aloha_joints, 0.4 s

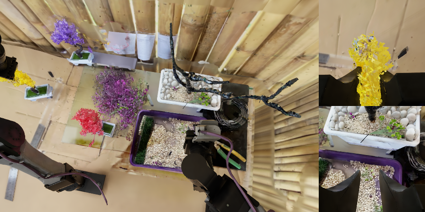R joints 59 66 45 -11 43 23, 257 -91 191, 90 17 -39, 19 -98 0, 29. L joints 32 116 113 -70 -34 -60, 330 602 179, -10 60 -79, 99 13 -2, 16. Camera 150 1 763, 28 6 -96, 18 -98 -1
[0.559, 2.024, 1.969, -1.219, -0.598, -1.040, 0.19, 1.023, 1.154, 0.778, -0.188, 0.757, 0.404, 0.33]

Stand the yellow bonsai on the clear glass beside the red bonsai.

[0.550, 2.022, 2.014, -1.248, -0.619, -1.032, 0.00, 1.023, 1.154, 0.778, -0.188, 0.757, 0.404, 0.34]
